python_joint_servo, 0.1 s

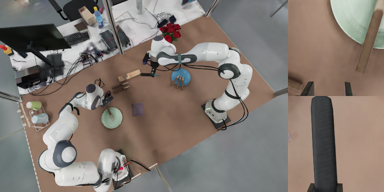R joints 6 27 33 -92 3 110 -10, 497 -117 233, -25 17 -95, 66 -69 -30, 26. L joints 54 34 -73 -128 41 135 120, 520 350 132, 4 -7 -100, -28 96 -8, 41. Camera 56 210 1343, 26 -14 -96, -46 -89 0
right.servo_j([0.109, 0.464, 0.572, -1.608, 0.048, 1.918, -0.166])
right.gripper.move(0.026)
left.servo_j([0.942, 0.586, -1.266, -2.234, 0.717, 2.357, 2.089])
left.gripper.move(0.041)

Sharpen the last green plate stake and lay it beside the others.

right.gripper.move(0.000)
left.servo_j([1.055, 0.523, -1.332, -2.326, 0.793, 2.387, 2.221])
